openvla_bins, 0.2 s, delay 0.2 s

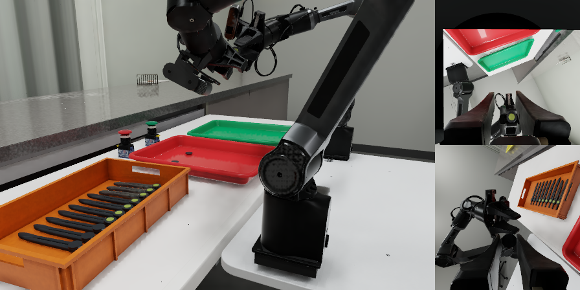R 46 -216 785, -52 46 -73, -19 76 62, 20. L 5 -156 716, 23 27 93, -81 -47 34, 31. Camera 293, 0 -96 -27

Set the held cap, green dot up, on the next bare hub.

128 128 128 128 128 128 36 134 118 131 141 130 123 82
